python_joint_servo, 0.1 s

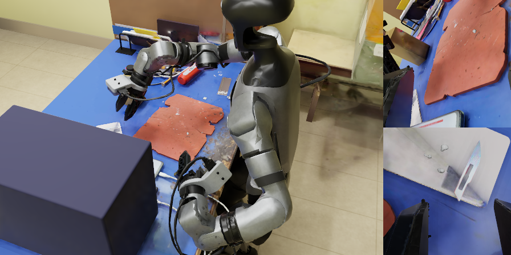R joints -76 -13 34 20 14 74 36, 375 31 59, 34 44 -83, 86 -51 8, 38. L joints 29 42 20 -1 -30 -78 -74, 112 159 85, 36 -92 -14, -58 -11 -81, 56. Camera -111 747 783, 26 -68 -68, -93 -36 0
right.servo_j([-1.335, -0.235, 0.599, 0.358, 0.245, 1.294, 0.631])
right.gripper.move(0.038)
left.servo_j([0.503, 0.736, 0.348, -0.013, -0.520, -1.367, -1.299])
left.gripper.move(0.056)

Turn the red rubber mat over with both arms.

right.servo_j([-1.466, -0.345, 0.911, 0.354, 0.257, 1.179, 0.938])
right.gripper.move(0.042)
left.gripper.move(0.055)
